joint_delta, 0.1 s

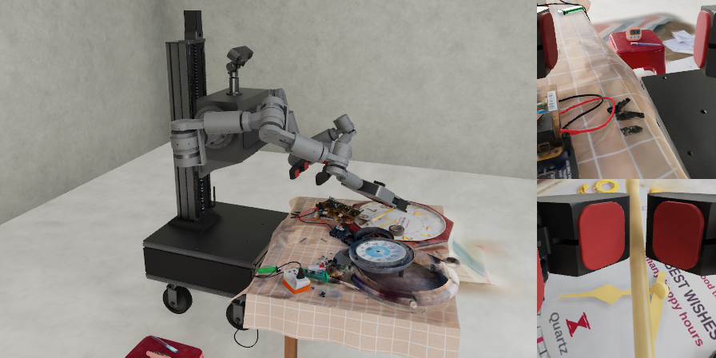R joints 5 103 -52 -38 27 -23 99, 752 87 76, 40 76 -52, 88 -47 0, 2. L joints -106 -83 88 -105 -93 106 60, 367 72 150, -22 -95 -21, -97 23 -5, 106. Torso joints 218. Base. Camera 944 -1818 861, -34 87 -34, 93 37 0

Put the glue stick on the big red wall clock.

R471506502525493498490498 B500500500
